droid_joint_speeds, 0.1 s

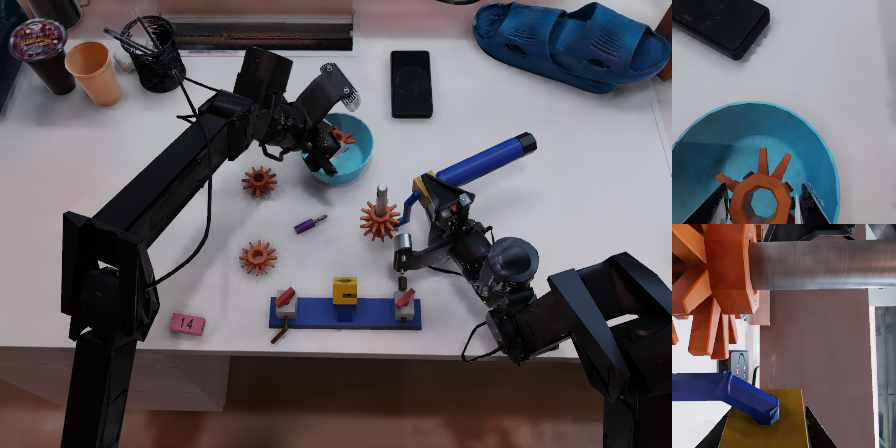R joints 19 123 44 81 -10 -91, 465 -91 93, 85 53 -1, 0 1 100, 34. L joints -20 137 120 -35 24 30, 551 47 86, 38 -57 -73, -83 -55 1, 34. Camera 17 -3 843, 46 5 -89, 5 -100 -3

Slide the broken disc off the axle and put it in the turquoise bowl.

[0.00, 0.00, 0.00, 0.00, 0.00, 0.00, 0.74, 0.04, 0.12, 0.06, 0.02, 0.02, 0.02, 0.79]
